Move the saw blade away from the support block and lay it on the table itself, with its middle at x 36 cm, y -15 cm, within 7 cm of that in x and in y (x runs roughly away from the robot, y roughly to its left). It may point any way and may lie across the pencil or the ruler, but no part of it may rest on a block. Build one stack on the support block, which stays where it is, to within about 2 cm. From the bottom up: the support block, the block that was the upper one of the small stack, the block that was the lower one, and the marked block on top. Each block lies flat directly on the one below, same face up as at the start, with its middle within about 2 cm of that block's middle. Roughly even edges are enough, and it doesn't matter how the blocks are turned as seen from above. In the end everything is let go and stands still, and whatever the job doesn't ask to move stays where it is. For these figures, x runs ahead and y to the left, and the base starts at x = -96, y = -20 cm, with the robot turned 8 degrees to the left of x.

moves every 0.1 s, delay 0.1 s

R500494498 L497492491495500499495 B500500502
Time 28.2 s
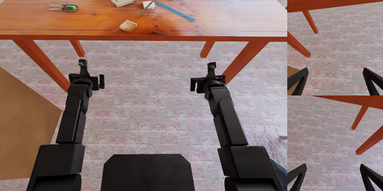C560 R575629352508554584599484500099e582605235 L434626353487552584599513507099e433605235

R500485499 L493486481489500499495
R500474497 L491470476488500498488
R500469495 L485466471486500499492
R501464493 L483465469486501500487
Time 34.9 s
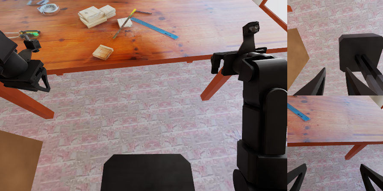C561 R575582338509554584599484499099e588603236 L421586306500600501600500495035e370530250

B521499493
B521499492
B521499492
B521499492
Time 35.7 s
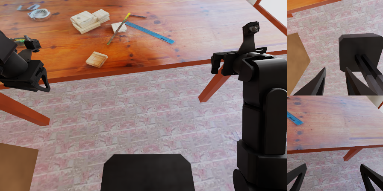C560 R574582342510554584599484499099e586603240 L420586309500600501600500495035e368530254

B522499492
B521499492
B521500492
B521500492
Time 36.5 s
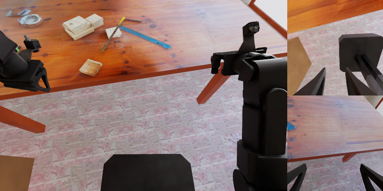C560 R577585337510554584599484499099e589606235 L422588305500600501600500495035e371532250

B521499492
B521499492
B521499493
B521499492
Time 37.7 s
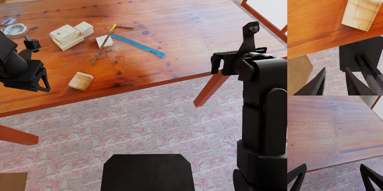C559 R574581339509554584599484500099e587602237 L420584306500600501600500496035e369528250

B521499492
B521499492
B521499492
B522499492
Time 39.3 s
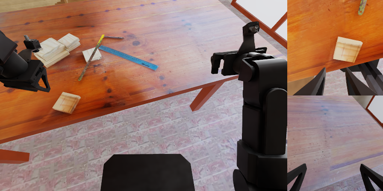C561 R570585336508554584599484500099e584606234 L416589301500600501600500496035e365533246

B522499492
B521500492
B521500493
B521500493
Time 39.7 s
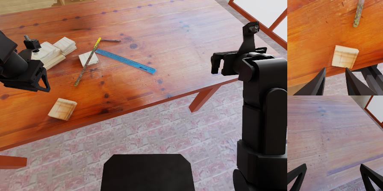C561 R575583343508554584599484501099e589604242 L422586309500600501600500497035e371530253

B521499492
B521499492
B521499492
B521499492
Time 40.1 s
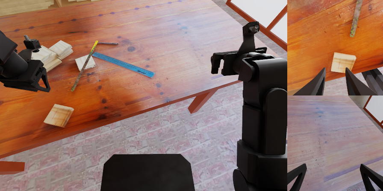C561 R575582336510554584599484498099e586603234 L421586305500600501600500494035e368530251

B522500493
B522500493
B522500493
B522499492
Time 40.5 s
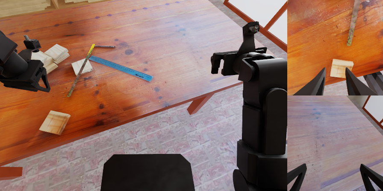C560 R573582339508554584599484501099e587603238 L419586305500600501600500497035e369530249

B521499492
B521499492
B521499492
B521500492
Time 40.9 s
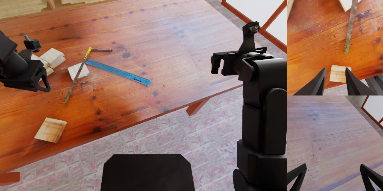C561 R576582337510554584599484498099e587603235 L421585305500600501600500494035e369529251

B521500492
B521500492
B521499493
B522499493
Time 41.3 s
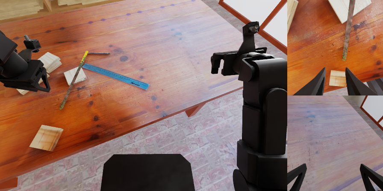C561 R575585337510554584599484499099e588606236 L421589305500600501600500495035e370533250

B522499493
B522499492
B522500492
B521500492
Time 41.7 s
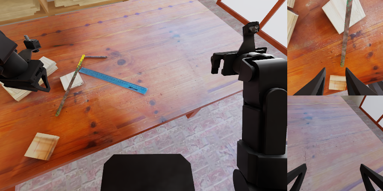C560 R576580342509554584599484500099e589601241 L422584309500600501600500496035e371528254

B521500492
B521500492
B521499492
B521499493
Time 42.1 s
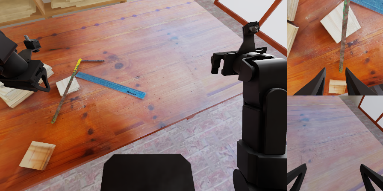C560 R576586340509554584599484500099e590607238 L422589306500600501600500496035e372533250

B516499495
B511500497
B507500498
hold
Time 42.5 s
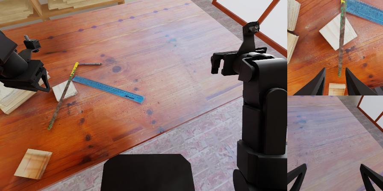C561 R574581337508554584599484501099e588602235 L420584302500600501600500497035e369528246

hold
hold
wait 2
L503509494
L507518488
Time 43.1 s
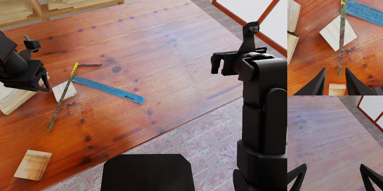C560 R574583336509554584599484499099e587604234 L420586304500600502600500496035e369531248

L510530481
L511535481499502499500e502504503
L508526486e501499505
L503519488497502500500
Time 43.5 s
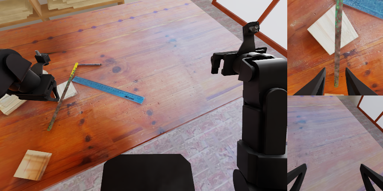C560 R574583336509554584599484499099e587604234 L424600297501600500600499494035e369533249

L501516499
L499517498
L499518496
L499513498
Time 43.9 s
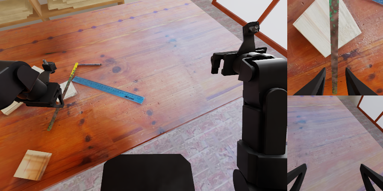C560 R574583336509554584599484499099e587604234 L424603297501600502600499494035e370534249

L499509499
L499507499e501497505
L499505499e501496505
L498501500
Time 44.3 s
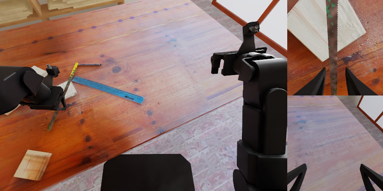C560 R574583336509554584599484499099e587604234 L425607296501600500600499493035e370535250

L497499503
L497499503
L497499503
L498499502500499501465
L499499501500499500465
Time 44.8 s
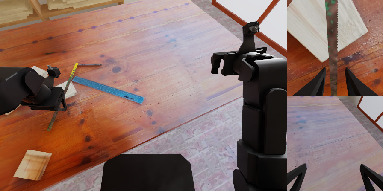C560 R574583336509554584599484499099e587604234 L424607296500600501600500494022e370534251

L500499501501500500479
L500500499500500500490
L500501498499500500491
L500500499500500500491
L499492499
L500483499
L502472500
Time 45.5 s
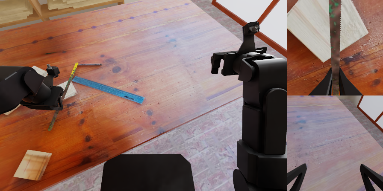C560 R574583336509554584599484499099e587604234 L424606296500600500600500494011e370533251

L501464502
L500475502
L501489501
L501498499
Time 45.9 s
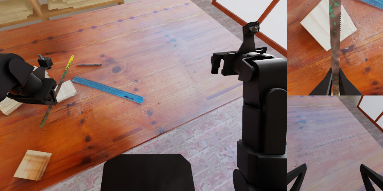C560 R574583336509554584599484499099e587604234 L424597297500600501600500494011e369530250

L501498499
L501498499
L501498499
hold
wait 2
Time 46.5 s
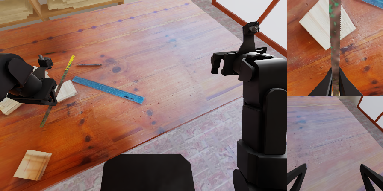C560 R574583336509554584599484499099e587604234 L425597297501600501600500494011e369530251

hold
L500500515500504500491
L499500529500508500491
L495502543501507501490
L497504544500508501490
L497504542500508501490e510498527
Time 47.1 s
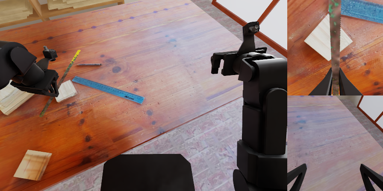C560 R574583336509554584599484499099e587604234 L425595308502600501598499480011e371530255

L496504542501507502490e511495527
L496504540499508502490
L498506539499508501490
L497506540499507501490
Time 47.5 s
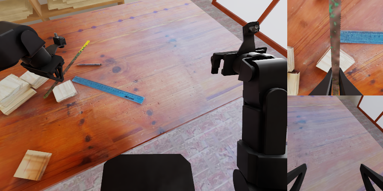C560 R574583336509554584599484499099e587604234 L424595323501600502594499466011e375529264

L495505541499508501490e515494528
L495505542500508501490e517492530
L494504541500507502490
L495506540499507502490
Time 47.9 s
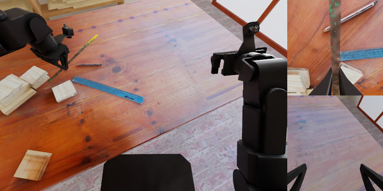C560 R574583336509554584599484499099e587604234 L423595338501600501588499453011e381527274

L497506539499507502490
L496507541500503502490e525494532
L494509539e525493530
L494509533499498502490
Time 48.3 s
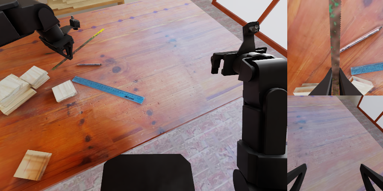C560 R574583336509554584599484499099e587604234 L423597352501600501584500446011e387527283

L496508522
L497513512
L498516508e512499511
L500518505e512499512
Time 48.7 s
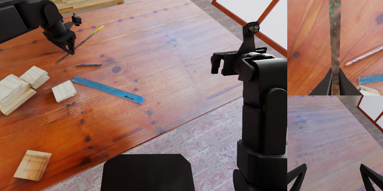C560 R574583336509554584599484499099e587604234 L422600359502600502585500448011e393526289

L499515504498500503490
L500509504
L501509503
L501511500
